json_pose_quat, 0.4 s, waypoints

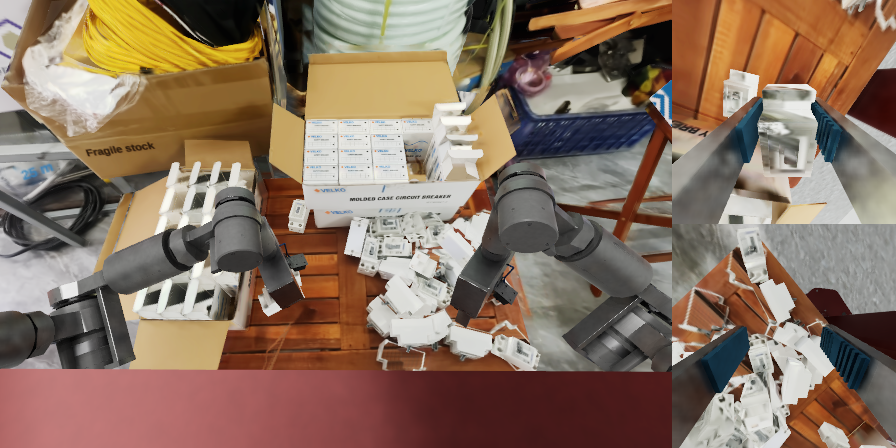R 209 -259 175, -26 -11 -96, -75 65 13, 67. L 255 96 125, -8 -12 -99, -88 -45 13, 38. Base. Head 0 62. Camera 60 0 782, 47 0 -88, 0 -100 0
{"right": {"position": [0.209, -0.259, 0.175], "rotation": [0.142, 0.419, -0.897, -0.004], "gripper": 0.067}, "left": {"position": [0.255, 0.096, 0.125], "rotation": [0.073, 0.851, -0.520, -0.004], "gripper": 0.038}, "base": [0.000, 0.000, 0.000], "head": [0.000, 1.080]}

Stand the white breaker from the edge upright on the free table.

{"right": {"position": [0.178, -0.334, 0.133], "rotation": [0.163, 0.488, -0.853, 0.085], "gripper": 0.066}, "left": {"position": [0.239, 0.106, 0.072], "rotation": [0.003, 0.792, -0.611, -0.009], "gripper": 0.000}, "base": [0.000, 0.000, -0.001]}
